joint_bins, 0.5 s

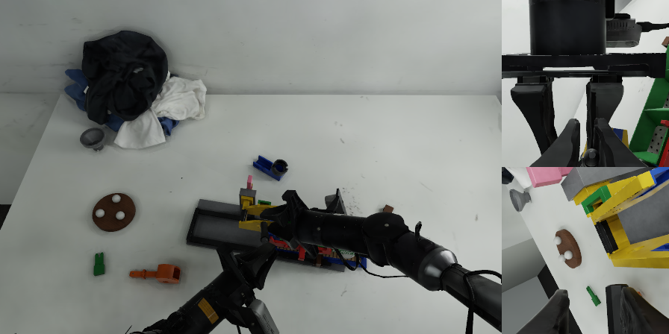R joints 28 89 -49 86 27 -3, 319 -16 162, 40 73 -55, -45 -37 -81, 27. L joints -56 89 -22 -12 -60 60, 247 -8 182, 69 -72 -7, -45 -35 -82, 8. Camera 18 25 774, 57 0 -82, 0 -100 0

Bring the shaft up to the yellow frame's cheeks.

128 128 127 128 129 128 70 129 128 129 128 128 127 0
